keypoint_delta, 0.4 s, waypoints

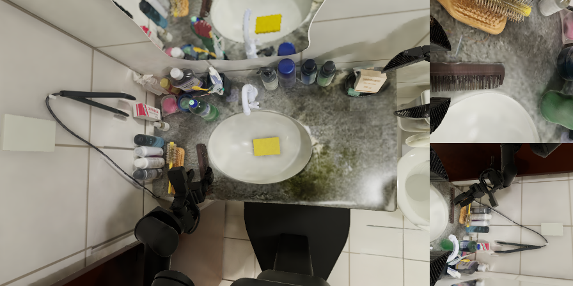R 185 621 134, -96 18 -22, -22 0 98, 84. L -344 941 -54, -8 86 50, 99 0 15, 59. Camera 982, -29 95 5, 96 29 0

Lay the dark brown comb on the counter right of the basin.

R500500500499500504501500496 L499521514498499499507500501
